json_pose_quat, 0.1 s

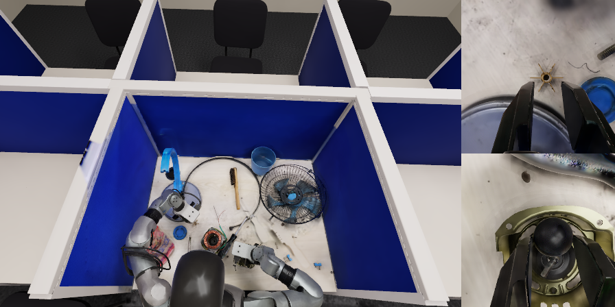R 165 -108 26, 7 42 -91, 98 -22 -2, 31. L 285 119 59, -26 -40 -88, -85 52 2, 23. Camera 56 -48 1059, 49 2 -87, 7 -100 1
{"right": {"position": [0.165, -0.108, 0.026], "rotation": [0.143, -0.763, -0.609, -0.163], "gripper": 0.031}, "left": {"position": [0.285, 0.119, 0.059], "rotation": [0.216, 0.477, -0.845, 0.112], "gripper": 0.023}}

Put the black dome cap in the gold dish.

{"right": {"position": [0.165, -0.108, 0.025], "rotation": [0.141, -0.763, -0.610, -0.161], "gripper": 0.044}, "left": {"gripper": 0.024}}
